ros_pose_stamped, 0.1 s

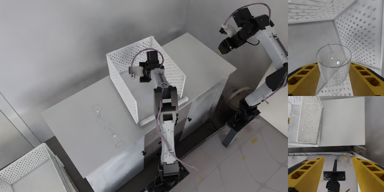R 271 -325 346, 44 0 -90, -2 -100 -1, 65. L 535 30 166, 70 -2 -72, 63 -45 63, 57. Camera -193 575 1169, 47 -37 -80, -61 -79 0
right_pose: {position: {x: 0.2713, y: -0.3250, z: 0.3455}, orientation: {x: -0.974, y: 0.010, z: -0.227, w: 0.003}}
right_gripper: {position: 0.0647}
left_pose: {position: {x: 0.5350, y: 0.0296, z: 0.1655}, orientation: {x: 0.793, y: 0.480, z: 0.315, w: 0.206}}
left_gripper: {position: 0.0567}

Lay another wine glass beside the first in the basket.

right_pose: {position: {x: 0.2713, y: -0.3251, z: 0.3456}, orientation: {x: -0.974, y: 0.010, z: -0.227, w: 0.003}}
right_gripper: {position: 0.0644}
left_pose: {position: {x: 0.5309, y: 0.0241, z: 0.1469}, orientation: {x: 0.757, y: 0.584, z: 0.189, w: 0.227}}
left_gripper: {position: 0.0518}
